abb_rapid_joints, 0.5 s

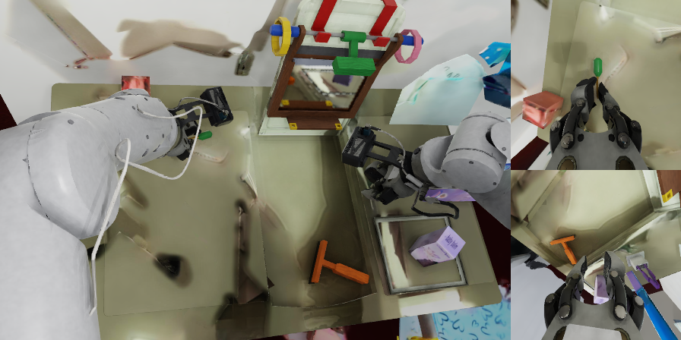R joints -27 -30 24 -106 -20 -11 77, 401 -241 147, 12 17 -98, 82 -57 0, 30. L joints -10 -83 65 -61 -8 -14 4, 544 90 47, 33 -42 -84, -92 -35 -18, 3. Camera 157 193 866, 35 -26 -90, -10 -97 24
T_ROB_R: MoveAbsJ [-26.9,-29.6,24.2,-106.2,-20.1,-11.2,76.5], vmax, fine, tool0;
T_ROB_R: g_MoveTo 30.0;
T_ROB_L: MoveAbsJ [-9.6,-82.7,65.3,-61.2,-7.7,-14.0,4.0], vmax, fine, tool0;
T_ROB_L: g_MoveTo 3.1;

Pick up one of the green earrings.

T_ROB_R: g_MoveTo 30.2;
T_ROB_L: MoveAbsJ [-13.0,-81.0,65.1,-70.9,0.8,-18.6,8.6], vmax, fine, tool0;
T_ROB_L: g_MoveTo 0.0;
